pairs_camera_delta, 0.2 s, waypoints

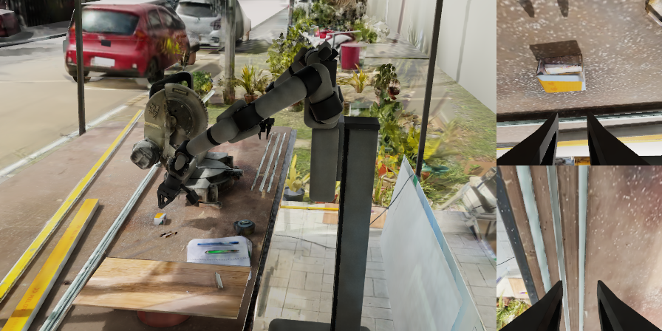R 75 -138 2490, 1 88 47, -99 -5 13, 29. L -314 142 1865, -44 80 41, -23 35 -91, 24. Camera 853, 0 -94 -34

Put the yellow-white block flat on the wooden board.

R: position x=+0 y=+0 z=-1 rotation rx=-0.4 ry=+0.5 rz=+0.0 grip=+1 | L: position x=-4 y=-1 z=+3 rotation rx=-0.4 ry=-0.4 rz=+0.9 grip=+2
